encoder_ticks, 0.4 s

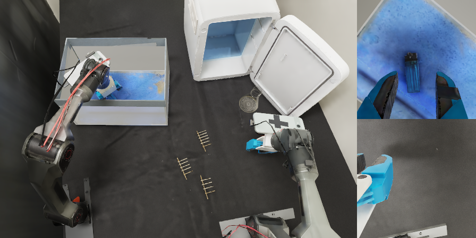R joints -18 74 -56 0 62 142, 265 -305 82, 22 -3 -97, -9 -100 1, 29. L joints 60 114 -96 13 66 77, 464 268 59, 22 16 -96, 67 -74 3, 57. Camera 20 -30 968, 36 1 -93, 7 -100 1
1842,2891,1411,2053,2756,3664,29,2729,3346,961,2194,2801,2925,57

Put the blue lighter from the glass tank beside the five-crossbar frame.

1842,2891,1411,2053,2756,3664,30,2728,3351,964,2193,2806,2928,57
